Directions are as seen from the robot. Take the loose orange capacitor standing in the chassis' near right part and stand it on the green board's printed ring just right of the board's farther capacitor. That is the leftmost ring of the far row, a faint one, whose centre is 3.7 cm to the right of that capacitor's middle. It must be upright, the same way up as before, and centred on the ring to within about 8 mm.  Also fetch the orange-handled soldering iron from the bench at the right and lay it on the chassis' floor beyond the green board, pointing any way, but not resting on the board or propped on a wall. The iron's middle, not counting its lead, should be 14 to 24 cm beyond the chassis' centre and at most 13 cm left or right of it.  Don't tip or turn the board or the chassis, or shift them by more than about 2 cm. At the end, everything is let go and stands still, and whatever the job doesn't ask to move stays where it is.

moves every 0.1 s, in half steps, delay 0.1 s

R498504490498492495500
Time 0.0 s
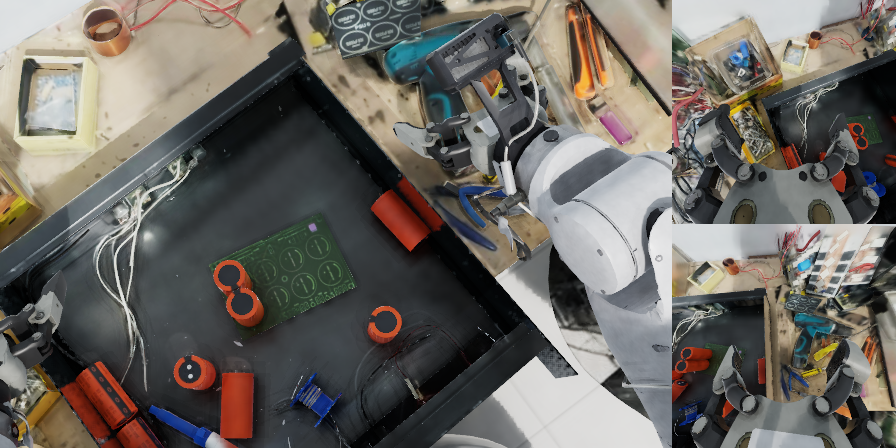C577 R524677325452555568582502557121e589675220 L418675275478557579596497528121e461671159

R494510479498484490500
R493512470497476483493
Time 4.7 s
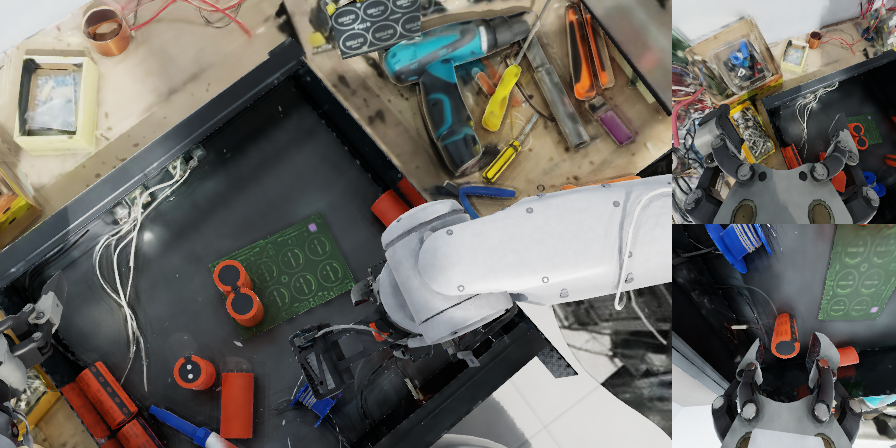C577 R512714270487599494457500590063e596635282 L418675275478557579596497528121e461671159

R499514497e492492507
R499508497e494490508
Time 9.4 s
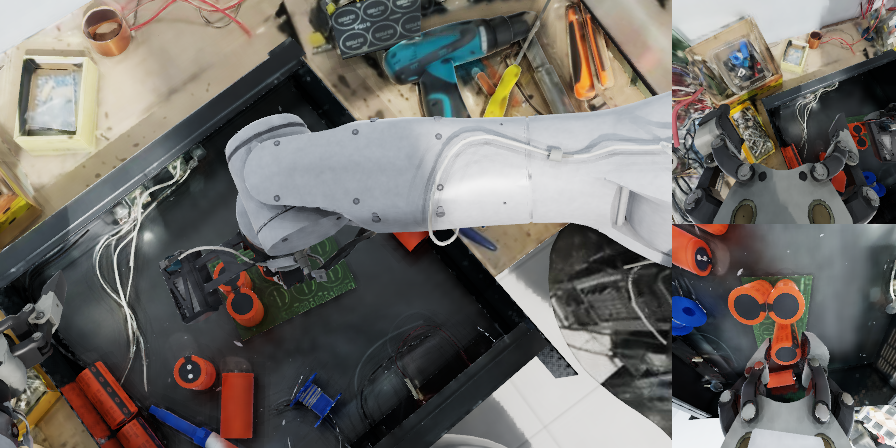C577 R480713289488599494457500591037e563630286 L418675275478557579596497528121e461671159

R496500498
R497500496
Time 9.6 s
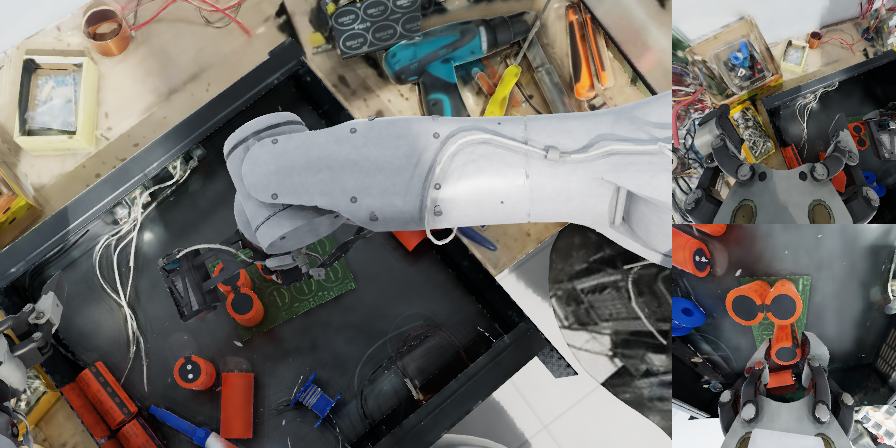C577 R480713289488599494458500591037e563630286 L418675275478557579596497528121e461671159

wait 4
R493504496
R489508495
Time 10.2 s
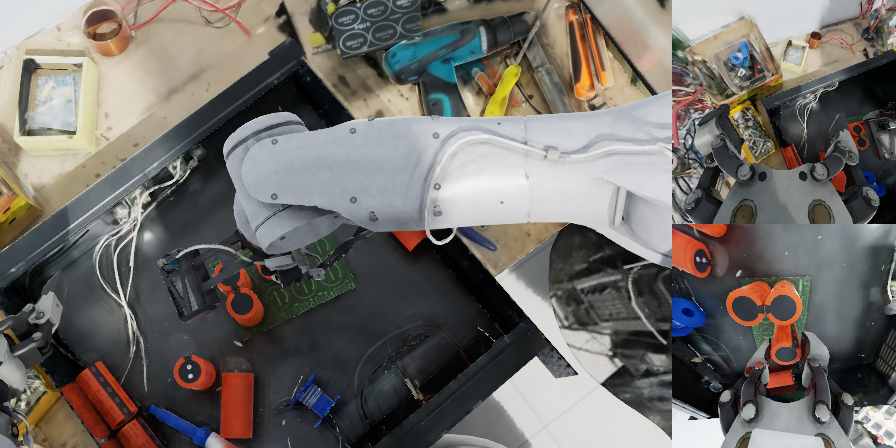C577 R479713289488599494457500591037e562630286 L418675275478557579596497528121e461671159

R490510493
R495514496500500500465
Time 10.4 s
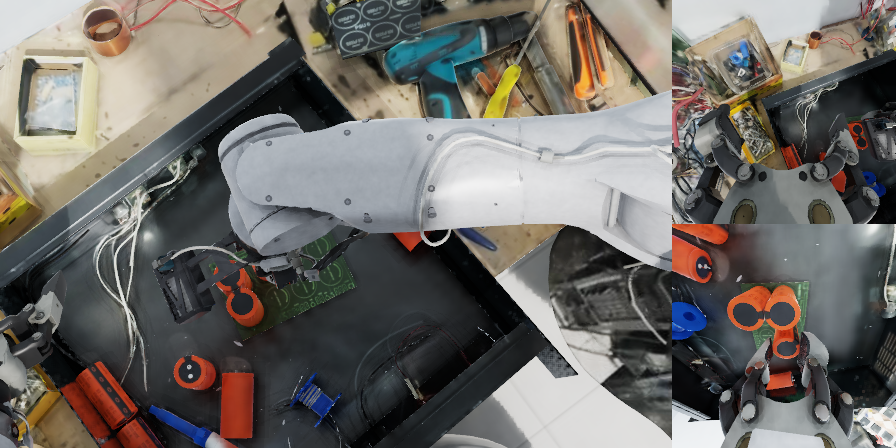C577 R478713288487599494457500590036e561630286 L418675275478557579596497528121e461671159

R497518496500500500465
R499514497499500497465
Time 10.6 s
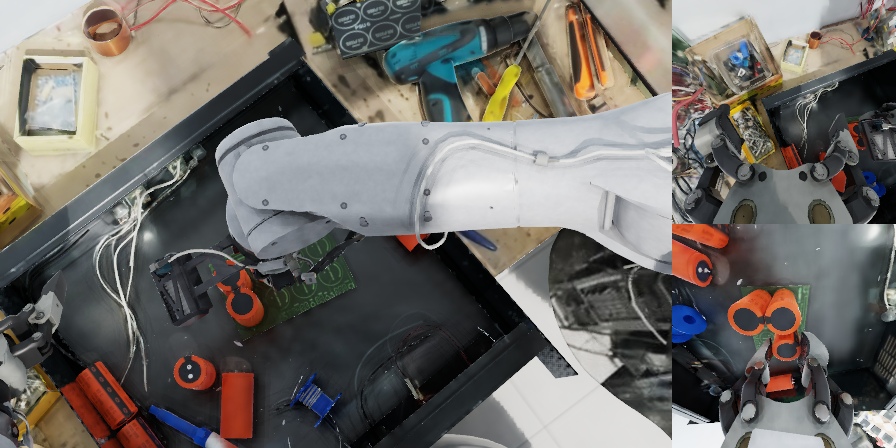C577 R477714288487599494457500590036e561630285 L418675275478557579596497528121e461671159

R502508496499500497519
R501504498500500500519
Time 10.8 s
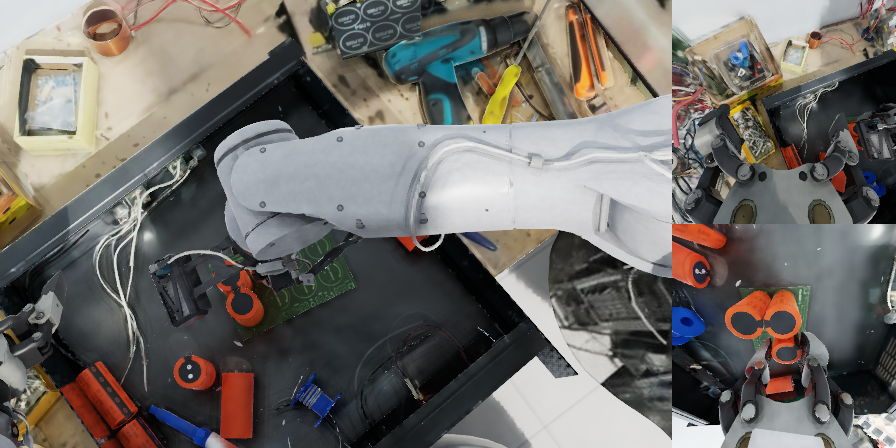C577 R477715288487599494457500590037e560631285 L418675275478557579596497528121e461671159

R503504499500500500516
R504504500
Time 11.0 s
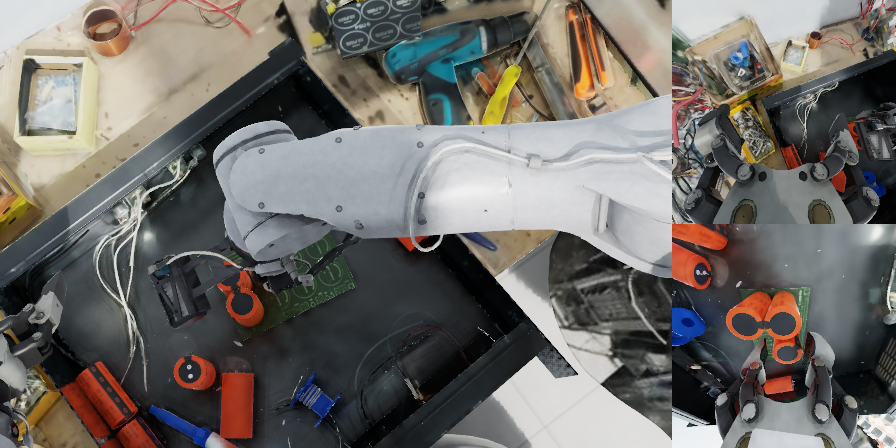C577 R477715288487599494457500590052e560631285 L418675275478557579596497528121e461671159

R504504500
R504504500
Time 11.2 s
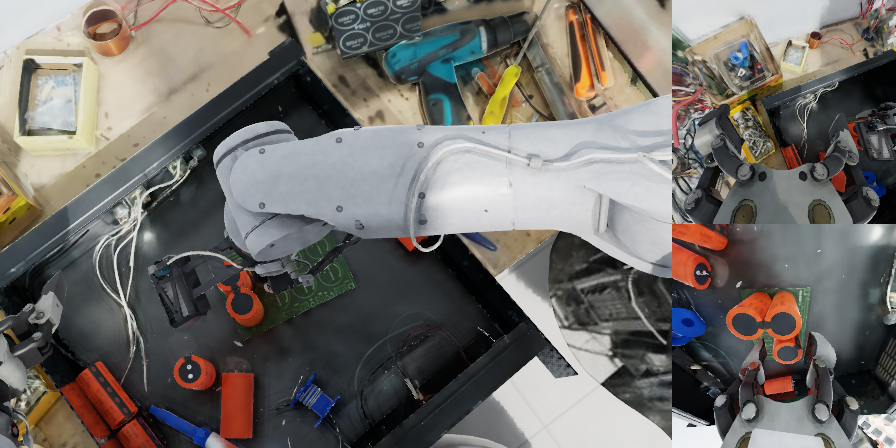C577 R477715288487599494457500590054e560631285 L418675275478557579596497528121e461671159

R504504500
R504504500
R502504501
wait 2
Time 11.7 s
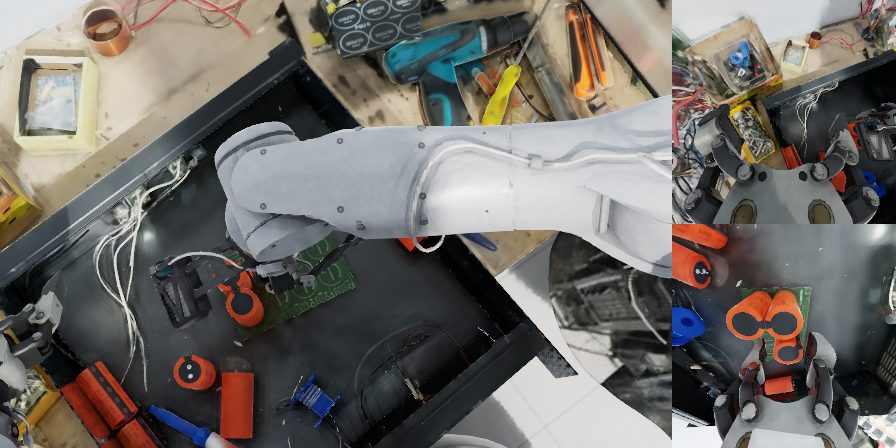C577 R477716288487599494457500590054e560631285 L418675275478557579596497528121e461671159

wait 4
R504472500
R508444502
R528418516501502503500
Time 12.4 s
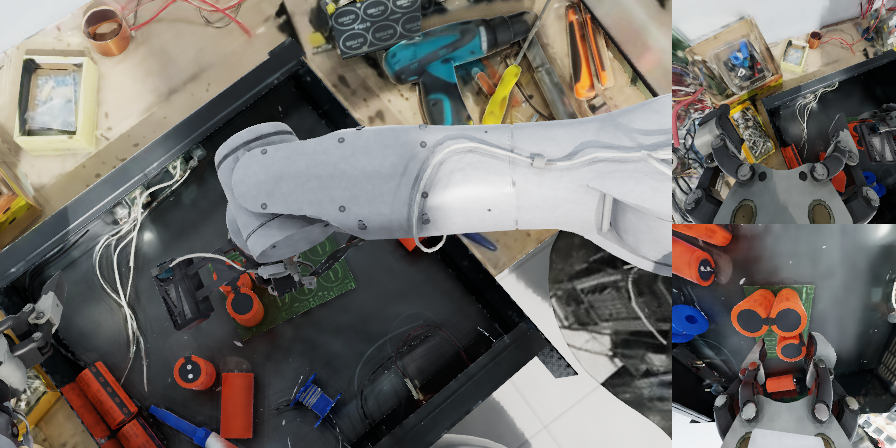C577 R478713287488599493457501590054e561630285 L418675275478557579596497528121e461671159

R553412524503504504500
R569444527504506502500
